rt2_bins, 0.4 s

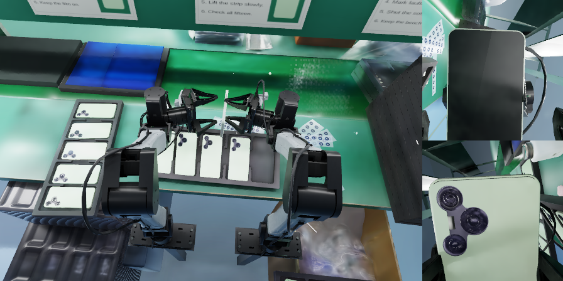R 357 -14 213, 27 96 -6, -22 0 -97, 71. L 347 35 219, 33 -94 -6, 23 2 97, 97. Camera -126 16 832, 51 2 -86, 7 -100 1

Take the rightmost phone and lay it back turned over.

0 128 128 127 128 129 128 100 127 124 128 128 125 122 0
